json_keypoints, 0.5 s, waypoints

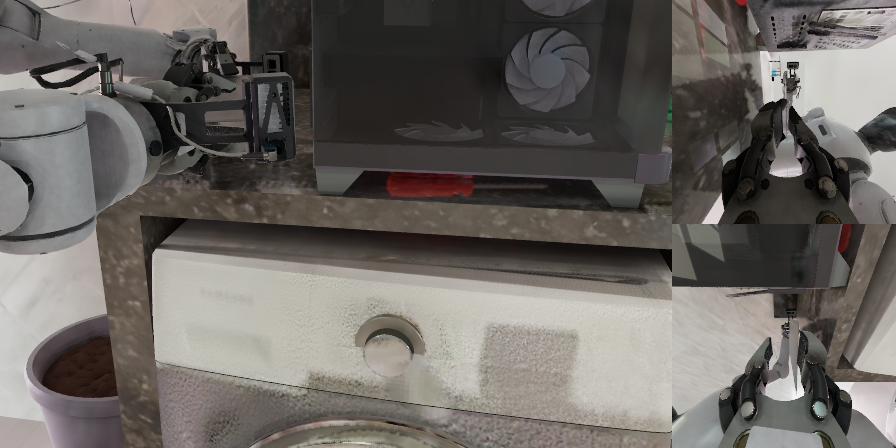R 329 -136 117, 59 81 -1, 2 -3 -100, 35. L 358 232 88, 18 -98 1, -1 1 100, 2. Camera 293 -827 260, 19 91 -36, 98 -21 0
{"right": {"points": [257.9, -233.1, 119.0, 328.2, -135.3, 144.8, 329.1, -137.0, 89.5]}, "left": {"points": [335.6, 349.7, 86.5, 357.5, 231.9, 98.6, 357.6, 231.7, 76.9]}}

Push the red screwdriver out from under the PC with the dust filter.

{"right": {"points": [256.0, -217.3, 104.1, 326.6, -120.4, 131.7, 326.7, -120.3, 77.1]}, "left": {"points": [338.0, 349.2, 85.6, 358.8, 231.0, 95.8, 358.8, 231.0, 75.8]}}
